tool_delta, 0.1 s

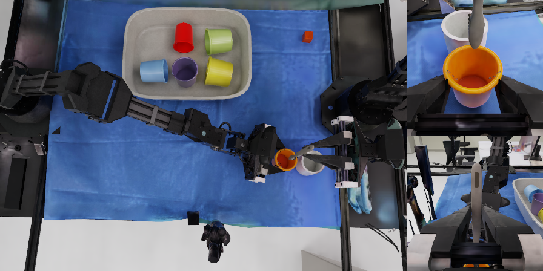R 231 673 111, -100 1 3, 3 -1 100, 11. L 219 853 114, 88 43 -20, -22 -1 -98, 48. Camera 896, 0 98 21, 100 0 0

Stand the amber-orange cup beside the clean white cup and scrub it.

R500500500500500500489 L502500499500501500456
